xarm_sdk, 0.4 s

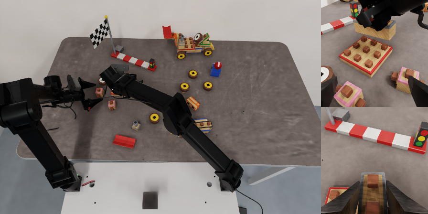R 493 124 81, 82 -5 -57, -9 -100 -3, 31. L 398 262 75, 45 -80 -41, -88 -47 -5, 88. Camera -142 -32 836, 52 -1 -86, 0 -100 1
right.set_servo_cartesian([492.7, 124.5, 80.8, -177.1, -55.1, -7.3])
right.set_gripper_position(302)
left.set_servo_cartesian([398.0, 262.0, 75.0, -173.4, -65.8, -67.8])
left.set_gripper_position(847)

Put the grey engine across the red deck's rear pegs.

right.set_servo_cartesian([492.4, 127.0, 73.1, -179.7, -59.2, -6.7])
right.set_gripper_position(0)
left.set_servo_cartesian([405.4, 255.4, 74.3, -178.5, -69.5, -63.4])
left.set_gripper_position(850)
